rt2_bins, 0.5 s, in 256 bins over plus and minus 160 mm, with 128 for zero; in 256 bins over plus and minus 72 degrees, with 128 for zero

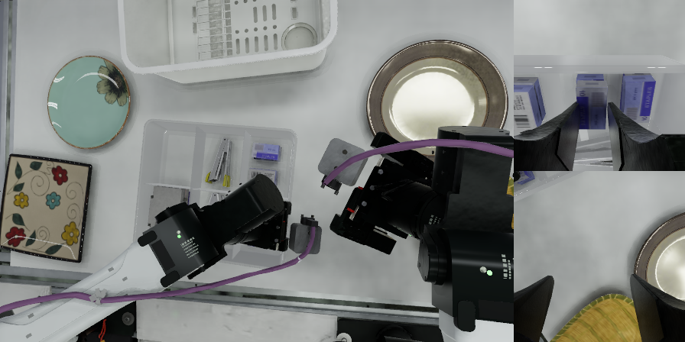R 279 -252 159, 24 54 -81, 90 -44 -2, 79. L 225 -71 42, -5 -36 -93, -100 10 1, 27. Camera 298 -197 707, 2 20 -98, 1 -98 -20

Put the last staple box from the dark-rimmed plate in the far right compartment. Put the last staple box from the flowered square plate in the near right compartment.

0 128 128 128 128 128 128 39 128 128 127 128 128 127 140
